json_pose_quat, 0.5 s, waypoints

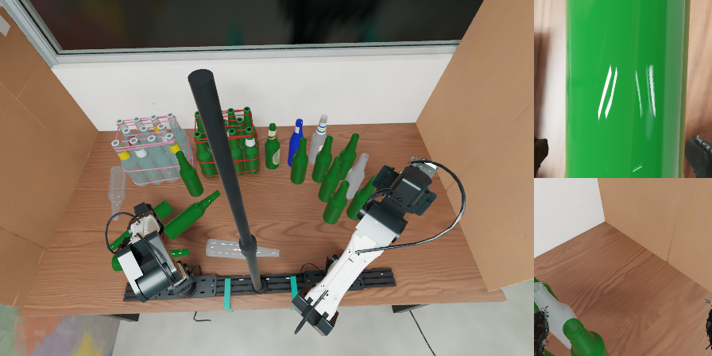R 168 -410 405, 67 -64 -38, -69 -72 0, 91. L 109 398 43, -18 37 -91, 98 11 -15, 90. Camera -200 -23 1008, 55 -1 -84, -4 -100 -1
{"right": {"position": [0.168, -0.410, 0.405], "rotation": [0.208, 0.770, -0.308, 0.518], "gripper": 0.091}, "left": {"position": [0.109, 0.398, 0.043], "rotation": [0.196, -0.662, -0.719, -0.075], "gripper": 0.090}}

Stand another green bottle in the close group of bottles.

{"right": {"rotation": [0.207, 0.770, -0.308, 0.519]}, "left": {"position": [0.108, 0.404, 0.031], "rotation": [0.190, -0.665, -0.718, -0.082], "gripper": 0.091}}
